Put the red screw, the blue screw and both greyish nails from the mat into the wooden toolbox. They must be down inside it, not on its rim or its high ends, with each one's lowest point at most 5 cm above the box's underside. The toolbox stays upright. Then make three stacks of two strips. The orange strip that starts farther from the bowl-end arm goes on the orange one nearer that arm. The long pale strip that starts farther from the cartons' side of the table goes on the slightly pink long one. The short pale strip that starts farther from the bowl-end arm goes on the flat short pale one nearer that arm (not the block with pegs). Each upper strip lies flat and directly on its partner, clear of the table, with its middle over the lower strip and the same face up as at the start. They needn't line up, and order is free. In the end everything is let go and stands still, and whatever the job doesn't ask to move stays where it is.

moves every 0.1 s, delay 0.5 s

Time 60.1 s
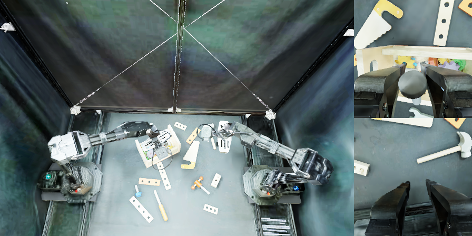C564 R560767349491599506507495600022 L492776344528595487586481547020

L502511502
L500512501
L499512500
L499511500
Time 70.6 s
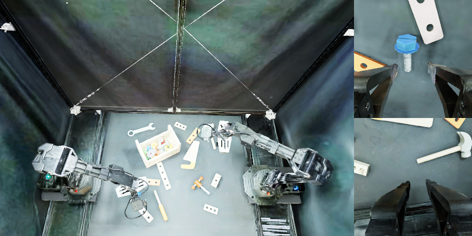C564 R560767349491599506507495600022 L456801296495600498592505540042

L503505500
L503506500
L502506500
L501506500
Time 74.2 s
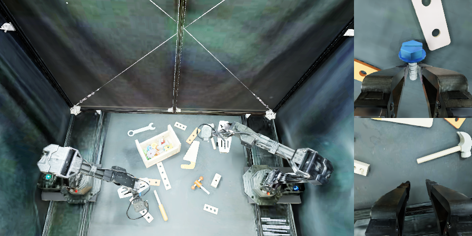C564 R560767349491599506507495600022 L457804295495600498592505540010

L502498500
L501498500
L501498500
L501498500
L502498500
L502498500
L503490501499500498491
L503481501499500497491
L509471505500500497491
L514464510
L519464516
L522466520500498499491
L526470523500495499491
L527472524499492499491
L529475526499490499491
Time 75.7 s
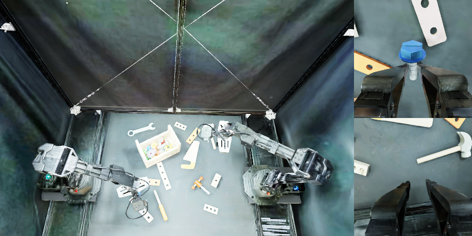C564 R560767349491599506507495600022 L458798296497600498592504539010

L529479527500490499491
L529482528500490499491
L529484529500490500491
L528487532500489500491
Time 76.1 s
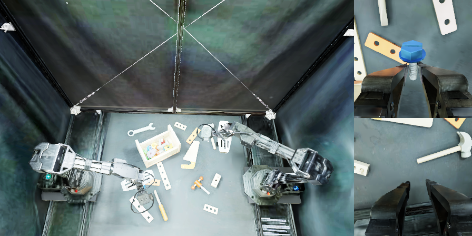C564 R560767349491599506507495600022 L465787302497600498591503542010

L527489535500489500491
L523492538500489499491
L519495541500489499491
L513495542500489499491
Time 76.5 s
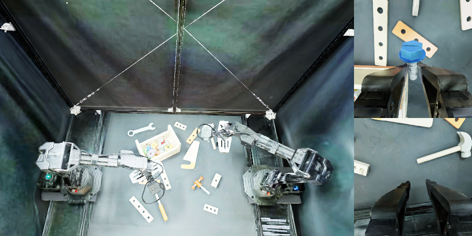C564 R560767349491599506507495600022 L474780311498600498586503551010

L508493544500490499491
L502491544500490499491
L499490544500490499491
L497499542500490499491
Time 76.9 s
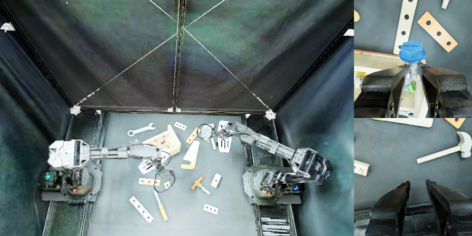C564 R560767349491599506507495600022 L482777322498600498579503561010

L496507540500491499491
L497517530500495498491
L500520521500497498491
L500521512
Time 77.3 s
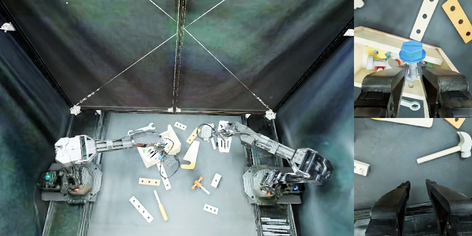C564 R560767349491599506507495600022 L484776336498600497571504570010

L499515506
L498513505
L498512505
L498513504
